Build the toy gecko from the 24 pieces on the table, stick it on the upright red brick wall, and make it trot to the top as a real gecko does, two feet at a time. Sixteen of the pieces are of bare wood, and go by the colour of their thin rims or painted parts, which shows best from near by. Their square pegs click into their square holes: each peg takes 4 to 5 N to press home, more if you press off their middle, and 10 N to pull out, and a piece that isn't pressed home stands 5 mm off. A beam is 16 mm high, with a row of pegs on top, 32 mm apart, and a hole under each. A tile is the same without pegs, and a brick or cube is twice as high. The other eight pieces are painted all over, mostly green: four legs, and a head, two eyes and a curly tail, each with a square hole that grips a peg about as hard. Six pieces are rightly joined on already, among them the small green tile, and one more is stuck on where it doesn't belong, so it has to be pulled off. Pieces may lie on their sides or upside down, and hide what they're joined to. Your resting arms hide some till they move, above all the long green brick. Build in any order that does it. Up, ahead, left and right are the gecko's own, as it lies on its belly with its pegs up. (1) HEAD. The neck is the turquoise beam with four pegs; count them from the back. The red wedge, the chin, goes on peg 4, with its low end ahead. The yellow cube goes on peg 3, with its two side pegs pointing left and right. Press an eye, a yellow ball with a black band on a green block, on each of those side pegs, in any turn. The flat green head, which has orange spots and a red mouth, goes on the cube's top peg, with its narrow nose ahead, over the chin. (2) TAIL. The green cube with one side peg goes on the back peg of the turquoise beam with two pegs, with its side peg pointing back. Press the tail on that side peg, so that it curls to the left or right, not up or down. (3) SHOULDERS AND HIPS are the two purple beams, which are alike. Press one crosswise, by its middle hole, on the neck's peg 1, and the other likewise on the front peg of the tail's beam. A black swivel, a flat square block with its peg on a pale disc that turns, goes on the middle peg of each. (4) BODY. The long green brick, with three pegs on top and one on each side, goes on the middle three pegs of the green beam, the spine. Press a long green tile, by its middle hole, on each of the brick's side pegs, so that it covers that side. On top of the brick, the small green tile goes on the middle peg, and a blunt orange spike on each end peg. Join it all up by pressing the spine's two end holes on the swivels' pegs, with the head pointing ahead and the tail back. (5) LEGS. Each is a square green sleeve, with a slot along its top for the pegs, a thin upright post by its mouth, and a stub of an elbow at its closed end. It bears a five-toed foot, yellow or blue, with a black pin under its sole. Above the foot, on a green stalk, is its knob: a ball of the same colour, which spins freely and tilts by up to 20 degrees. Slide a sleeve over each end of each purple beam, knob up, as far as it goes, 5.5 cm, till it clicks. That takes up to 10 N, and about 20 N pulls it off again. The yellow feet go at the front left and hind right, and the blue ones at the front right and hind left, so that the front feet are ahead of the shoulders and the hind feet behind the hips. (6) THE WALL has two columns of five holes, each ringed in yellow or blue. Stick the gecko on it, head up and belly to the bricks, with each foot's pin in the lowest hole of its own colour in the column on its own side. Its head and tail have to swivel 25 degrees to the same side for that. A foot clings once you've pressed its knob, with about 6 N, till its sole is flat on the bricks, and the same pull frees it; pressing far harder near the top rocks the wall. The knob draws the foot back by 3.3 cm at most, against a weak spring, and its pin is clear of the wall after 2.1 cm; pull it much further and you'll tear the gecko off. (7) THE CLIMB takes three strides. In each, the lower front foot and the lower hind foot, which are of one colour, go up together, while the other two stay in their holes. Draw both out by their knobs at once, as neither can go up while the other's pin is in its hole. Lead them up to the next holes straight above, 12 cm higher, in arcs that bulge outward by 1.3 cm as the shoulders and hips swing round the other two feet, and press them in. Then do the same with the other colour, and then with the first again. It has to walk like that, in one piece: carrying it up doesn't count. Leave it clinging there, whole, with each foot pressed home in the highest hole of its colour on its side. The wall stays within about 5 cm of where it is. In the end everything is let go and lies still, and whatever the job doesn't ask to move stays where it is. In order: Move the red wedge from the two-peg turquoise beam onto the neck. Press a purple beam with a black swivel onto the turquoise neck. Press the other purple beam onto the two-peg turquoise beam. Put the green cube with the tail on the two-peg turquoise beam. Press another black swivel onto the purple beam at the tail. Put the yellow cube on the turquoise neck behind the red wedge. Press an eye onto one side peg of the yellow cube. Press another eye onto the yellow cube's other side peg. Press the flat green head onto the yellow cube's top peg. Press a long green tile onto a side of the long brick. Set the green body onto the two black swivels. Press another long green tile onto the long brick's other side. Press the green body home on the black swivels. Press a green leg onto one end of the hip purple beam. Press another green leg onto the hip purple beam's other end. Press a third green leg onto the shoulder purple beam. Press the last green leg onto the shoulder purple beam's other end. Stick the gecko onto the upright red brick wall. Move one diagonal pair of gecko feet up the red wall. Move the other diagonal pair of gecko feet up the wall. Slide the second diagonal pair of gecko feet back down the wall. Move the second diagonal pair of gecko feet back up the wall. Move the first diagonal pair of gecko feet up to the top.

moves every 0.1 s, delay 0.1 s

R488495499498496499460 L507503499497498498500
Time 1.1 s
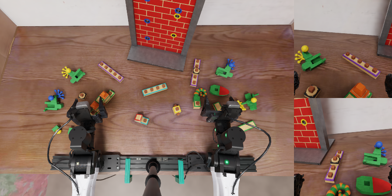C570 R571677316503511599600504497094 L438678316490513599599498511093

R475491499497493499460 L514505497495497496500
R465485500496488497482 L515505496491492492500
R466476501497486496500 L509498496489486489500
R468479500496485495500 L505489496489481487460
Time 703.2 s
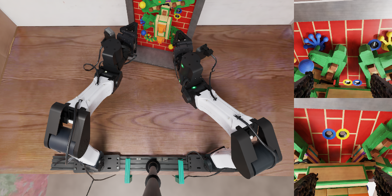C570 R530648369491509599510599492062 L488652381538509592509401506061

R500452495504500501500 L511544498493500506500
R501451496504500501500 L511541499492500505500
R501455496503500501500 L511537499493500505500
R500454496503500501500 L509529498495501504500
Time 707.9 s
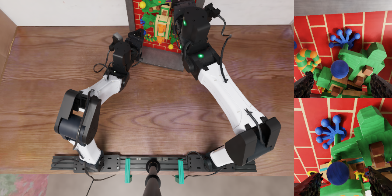C570 R525615381489506599509599495051 L493665385537516592513402512061

R502495507 L505507500
R502496504 L505508499
R503495502 L504508499
R503495502 L504508499
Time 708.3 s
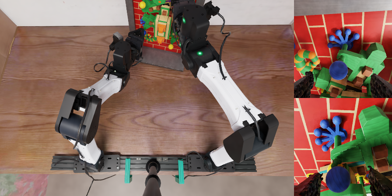C570 R525615383489506599509599495051 L493665385537515592513401511061

R503495502 L504507499
R502495502 L504507499
R502495502 L504508499
R502495502 L504508499
R502496502 L504508499
R502496502 L504508499
R502497501 L504508498
R502497501 L504508498
R502497501 L504508498
R502497501 L504508498
R502497501 L504508498
R502498501 L503508499
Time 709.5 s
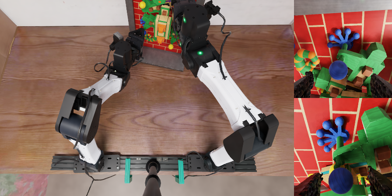C570 R526615383489505599509600496051 L494665385537515592513402511061

R501498501 L501507499
L500505499
L500503499
L500503499
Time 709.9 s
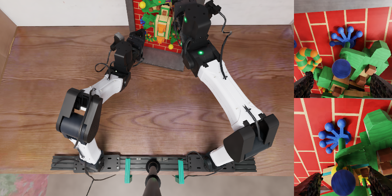C570 R526614384489504599509600497051 L494666385537516592514402512061

L500503499
L500503499
L500503499
L500503499
L500503499
L500503499
L500503499
L500503499
L501503504499500500489
L502503508499500500489
L503501509500500500494
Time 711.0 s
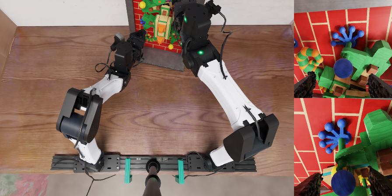C570 R526614384489504599509600497051 L494668385537517591514402513054

R500500500500500500463 L503496509
R500500500500500500463 L503493509
R500500500500500500483 L503494510
R500501500500500500491 L502496508
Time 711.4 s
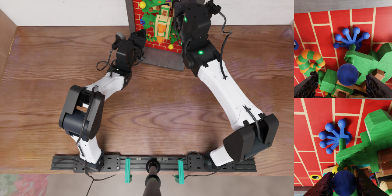C570 R526614384489504599509600497024 L495668388537518591514402513051

R499501500500500500491 L502497508
R500501500500500500491 L502496508
L502495507
L501495504
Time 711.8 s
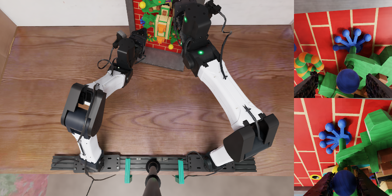C570 R526614384489504599509600497024 L496669390537518591514402514051

L500495503
L500496503
L500496503
L500495503
L500495503
L500495503
L500495502
L500495502
L500495502
L500495502
L500495502
L499492503502500499500
L499491503503499499500
